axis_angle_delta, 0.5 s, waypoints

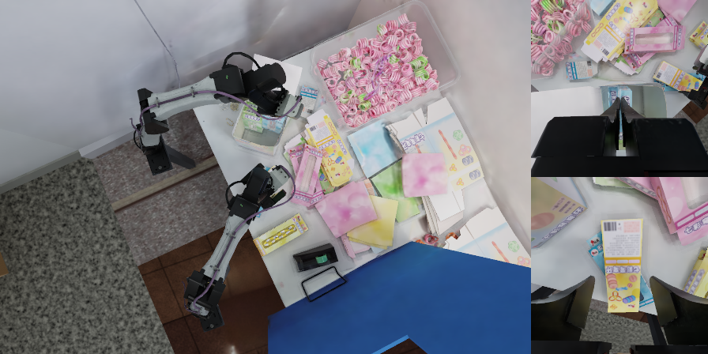R 346 21 87, 47 22 -86, 37 -93 -4, 86. L 470 209 264, 53 -45 -72, -65 -76 0, 2. Camera 339 -25 1284, 2 6 -100, 94 -33 0

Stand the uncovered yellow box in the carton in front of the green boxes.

right position: 0.0 0.5 -3.7; rotation: -0.74 0.49 0.46 4.9; gripper: 8.7
left position: -0.3 0.2 -5.3; rotation: 0.08 -0.12 0.99 3.5; gripper: 0.0
